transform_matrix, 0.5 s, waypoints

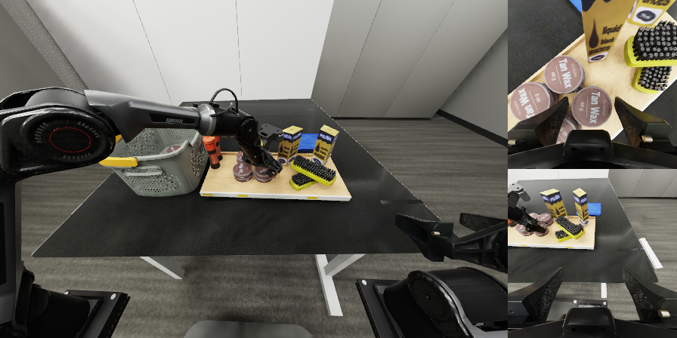R 90 -338 202, 78 -2 -63, -2 -100 1, 106. L 367 -77 80, 31 -32 -89, -72 -70 0, 83. Camera -22 -24 439, 73 -2 -68, -4 -100 -1
right matrix: 0.629 -0.023 0.777 0.090 -0.007 -1.000 -0.024 -0.338 0.777 0.010 -0.629 0.202; gripper: 0.106
left matrix: 0.623 -0.718 0.309 0.367 -0.642 -0.696 -0.322 -0.077 0.446 0.002 -0.895 0.080; gripper: 0.083

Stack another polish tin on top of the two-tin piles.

left matrix: 0.724 -0.589 0.359 0.374 -0.523 -0.808 -0.273 -0.051 0.451 0.010 -0.893 0.172; gripper: 0.084
